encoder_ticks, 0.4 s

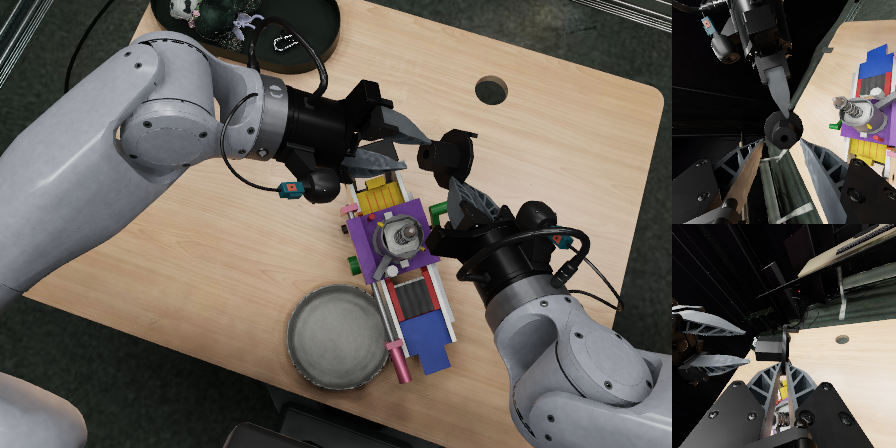R joints -26 -34 -27 -126 90 -29 -34, 367 -16 255, 73 54 -42, 33 -82 -47, 4. L joints -92 47 108 -114 30 -31 -46, 380 44 282, 31 -82 -48, -38 36 -85, 43. Camera 93 23 937, 27 9 -96, 33 -95 0
1751,1665,1739,610,3070,1713,1661,4,997,2582,3281,752,2384,1697,1529,43

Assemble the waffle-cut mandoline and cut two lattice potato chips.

1752,1664,1741,611,3070,1712,1660,0,990,2603,3296,763,2407,1699,1532,44
